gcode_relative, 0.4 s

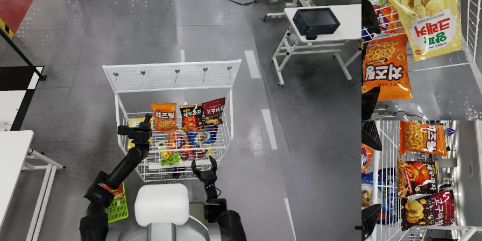R 447 -202 61, 99 15 -8, 14 -99 -6, 94. L 608 103 191, 64 -12 -76, 74 -14 65, 93. Camera 38 -48 1269, 48 -2 -88, -4 -100 1

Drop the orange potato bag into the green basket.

T2 G91 G1 X44.7 Y-22.8 Z1.7 A0.7 B4.2 C0.5 S93.8
